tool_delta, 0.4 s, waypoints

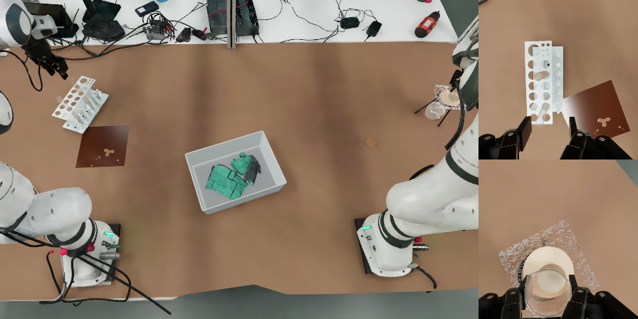R 900 968 788, 11 98 17, 83 0 -55, 50. L -653 863 773, 2 100 3, 94 -1 -33, 47. Camera 1145, 1 90 44, 100 -1 0

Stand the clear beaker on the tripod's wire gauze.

R504494508500500500459 L500500500500500500499
